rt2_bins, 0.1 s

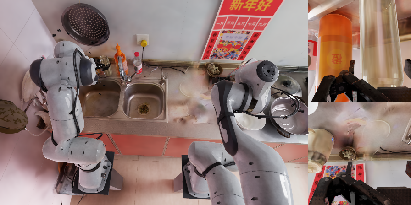R 347 -365 405, 49 -1 -87, 0 100 -1, 88. L 694 348 119, 72 -45 -53, 53 85 0, 82. Camera -177 -23 1112, 49 0 -87, 4 -100 2

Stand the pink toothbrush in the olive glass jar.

0 128 128 128 128 128 128 0 128 128 128 128 128 128 0
